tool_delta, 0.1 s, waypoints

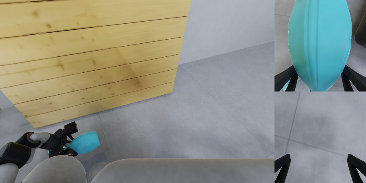R 743 663 200, 22 96 18, 63 0 -78, 89. L -276 598 240, 49 86 14, 45 -11 -89, 65. Base. Camera 732, 0 71 70, 100 0 0

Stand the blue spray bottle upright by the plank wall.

R499500500499500500500 L513497501500499503492 B500500500
